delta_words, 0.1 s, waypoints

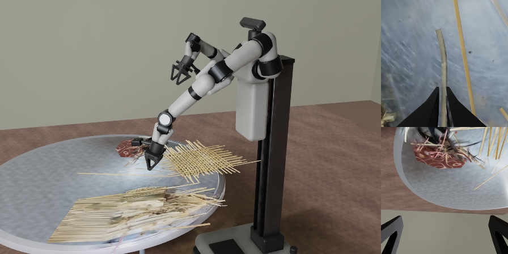R -75 504 2059, -53 83 -17, 33 2 -94, 89. L -174 788 1647, -31 95 9, 26 0 96, 7. Camera 847, 0 34 94, 100 0 0

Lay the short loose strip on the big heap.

R close 1 L left 3 up 25 near 4 tipnear 1 ccw 1 close 5
